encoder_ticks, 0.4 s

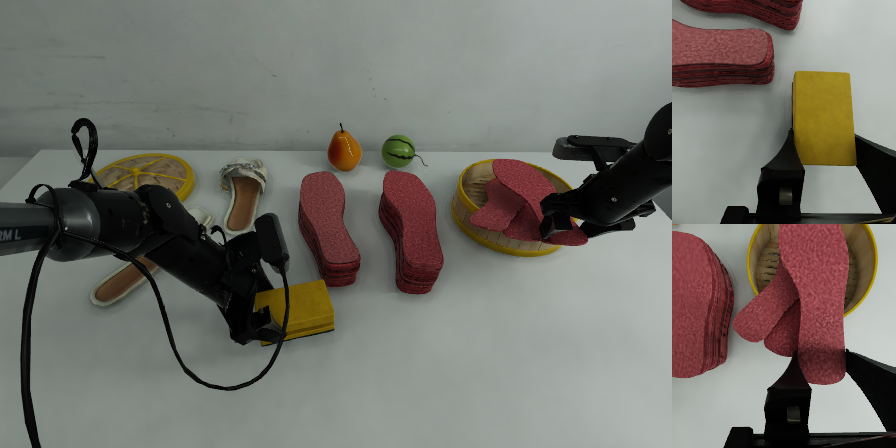R joints -8 107 -82 7 48 -11, 442 -332 111, 36 4 -93, 2 -100 -4, 58. L joints -16 103 -61 -39 43 85, 331 102 56, 11 -47 -87, -96 -26 2, 61. Camera 9 24 512, 74 -2 -67, -1 -100 1
1956,3261,1117,2127,2596,1928,58,1865,3219,1355,1602,2535,3018,61

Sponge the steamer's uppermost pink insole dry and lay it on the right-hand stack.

1927,3069,1390,2402,2569,1334,55,1865,3219,1355,1602,2535,3018,49
